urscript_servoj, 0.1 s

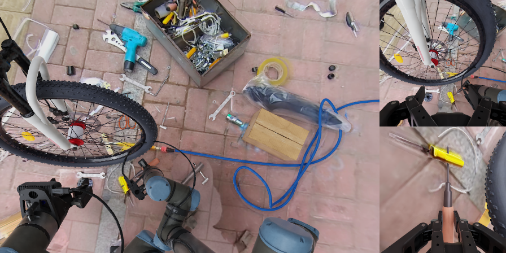R joints -24 -119 -112 -21 86 -61, 394 217 23, 19 29 -94, 76 56 33, 25. L joints -45 -53 -109 -86 72 41, 374 367 434, 49 1 -87, 0 -100 -2, 87. Camera 424 33 1199, 13 0 -99, -2 -100 0
servoj([-0.4122, -2.0770, -1.9473, -0.3692, 1.4945, -1.0703]) # right
rq_move(183) # right
servoj([-0.7895, -0.9325, -1.9026, -1.4954, 1.2524, 0.7195]) # left
rq_move(0) # left

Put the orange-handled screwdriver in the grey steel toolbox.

servoj([-0.4231, -2.0611, -1.9711, -0.3607, 1.4980, -1.0808]) # right
rq_move(254) # right
